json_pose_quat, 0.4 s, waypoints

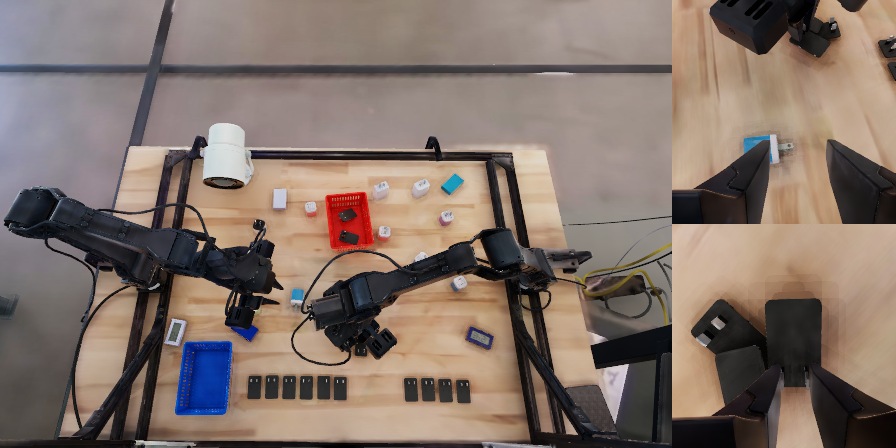R -120 -40 32, -11 3 -99, 76 65 -6, 15. L -68 141 134, -14 -65 -75, -98 22 0, 29. Camera -302 15 1041, 41 -1 -91, 0 -100 1
{"right": {"position": [-0.120, -0.040, 0.032], "rotation": [0.056, -0.419, -0.906, 0.008], "gripper": 0.015}, "left": {"position": [-0.068, 0.141, 0.134], "rotation": [0.274, 0.585, -0.730, 0.222], "gripper": 0.029}}

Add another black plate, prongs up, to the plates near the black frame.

{"right": {"position": [-0.120, -0.040, 0.072], "rotation": [0.055, -0.418, -0.907, 0.009], "gripper": 0.007}, "left": {"position": [-0.067, 0.142, 0.134], "rotation": [0.275, 0.589, -0.727, 0.222], "gripper": 0.030}}
